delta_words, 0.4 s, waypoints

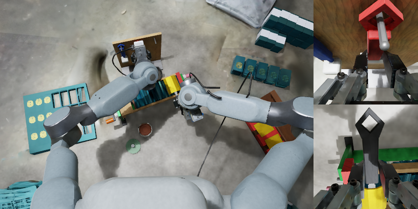R 111 1122 272, -6 99 16, -94 0 -35, 20. L -85 1108 532, -15 72 68, 98 -1 22, 20. Camera 1329, 0 97 23, 100 0 0

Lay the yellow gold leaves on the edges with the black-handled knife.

R right 0 cw 1 close 20 L left 1 down 7 away 2 tipaway 0 close 20
